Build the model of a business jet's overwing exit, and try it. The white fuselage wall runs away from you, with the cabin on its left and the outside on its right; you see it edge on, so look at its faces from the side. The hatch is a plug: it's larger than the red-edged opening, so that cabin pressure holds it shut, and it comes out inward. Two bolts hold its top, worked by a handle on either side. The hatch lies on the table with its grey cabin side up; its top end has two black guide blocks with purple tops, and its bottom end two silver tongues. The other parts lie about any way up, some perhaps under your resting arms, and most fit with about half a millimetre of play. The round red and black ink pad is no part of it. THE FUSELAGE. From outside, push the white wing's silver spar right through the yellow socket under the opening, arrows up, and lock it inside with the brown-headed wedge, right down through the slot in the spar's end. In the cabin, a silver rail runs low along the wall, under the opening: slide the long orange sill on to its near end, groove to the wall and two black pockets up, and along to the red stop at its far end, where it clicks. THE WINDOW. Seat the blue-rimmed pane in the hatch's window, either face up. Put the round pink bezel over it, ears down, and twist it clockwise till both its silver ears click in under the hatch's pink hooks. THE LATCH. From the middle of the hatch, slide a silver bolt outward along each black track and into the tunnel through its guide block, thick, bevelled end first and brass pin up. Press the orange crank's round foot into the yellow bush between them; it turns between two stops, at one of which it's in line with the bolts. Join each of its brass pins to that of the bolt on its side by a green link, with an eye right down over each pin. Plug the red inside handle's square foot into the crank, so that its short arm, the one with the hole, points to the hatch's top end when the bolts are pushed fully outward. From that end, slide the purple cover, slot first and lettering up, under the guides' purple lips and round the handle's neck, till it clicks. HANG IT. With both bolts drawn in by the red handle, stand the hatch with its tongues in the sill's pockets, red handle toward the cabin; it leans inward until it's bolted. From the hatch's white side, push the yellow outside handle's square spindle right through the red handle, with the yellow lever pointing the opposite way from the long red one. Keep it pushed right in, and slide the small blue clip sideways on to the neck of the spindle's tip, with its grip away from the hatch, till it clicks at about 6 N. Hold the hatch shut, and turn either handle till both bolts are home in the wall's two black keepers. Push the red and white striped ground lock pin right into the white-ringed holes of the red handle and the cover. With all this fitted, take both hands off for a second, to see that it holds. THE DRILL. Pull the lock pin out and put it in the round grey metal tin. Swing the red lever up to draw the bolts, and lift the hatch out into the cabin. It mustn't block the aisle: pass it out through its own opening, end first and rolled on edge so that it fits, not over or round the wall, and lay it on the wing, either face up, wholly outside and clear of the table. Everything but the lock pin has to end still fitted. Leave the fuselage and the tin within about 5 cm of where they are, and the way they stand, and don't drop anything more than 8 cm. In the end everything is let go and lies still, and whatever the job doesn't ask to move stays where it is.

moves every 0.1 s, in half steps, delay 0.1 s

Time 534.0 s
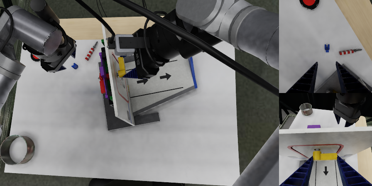C577 R463662303425565487484501599055e541572266 L413694319487599511562500579045e389618258

R490498499
R492500498
R496500498
hold
hold
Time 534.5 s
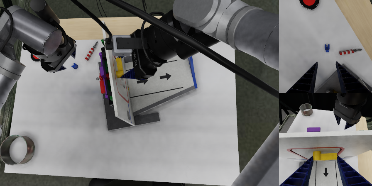C577 R462662302425565487484501599055e541572266 L413694319487599511562500579045e389618258

hold
hold
R494498498
R492498498
R500500500
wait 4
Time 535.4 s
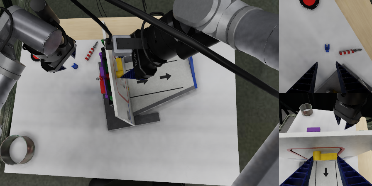C577 R462662302425565487484501599055e541572266 L413694319487599511562500579045e389618258

L498524502496500496489
L496546504492500490489
L496534502492498492493
L496528502494498494487
L502530506496500492488e501480522
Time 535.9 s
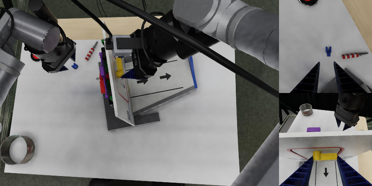C577 R462662302425565487484501599055e541573266 L411700320490599506562501579035e390616260

L498534502494500492493e501478522
L490518505
L496516502
L502516502
L502516500
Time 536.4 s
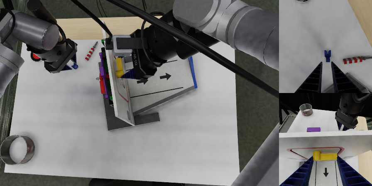C577 R462662302425565487484501599055e541573266 L411707321495600503562500579023e391613264

L502508500
L504508502
L504512502
L502514500
L502512500
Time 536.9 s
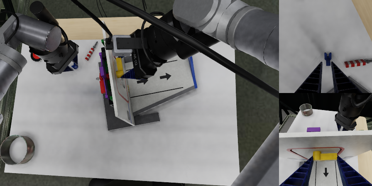C577 R462662302425565487484501599055e541573266 L411710321495600503562501579023e393612265

L504506500e501490510
L504500502e496492508
L492498504
L498498504
hold
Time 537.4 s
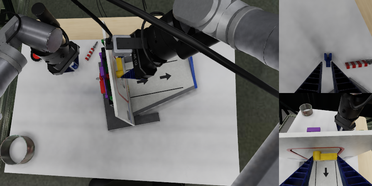C577 R462662302425565487484501599055e541573266 L411711320495600503562500579023e394610266

hold
hold
hold
hold
hold
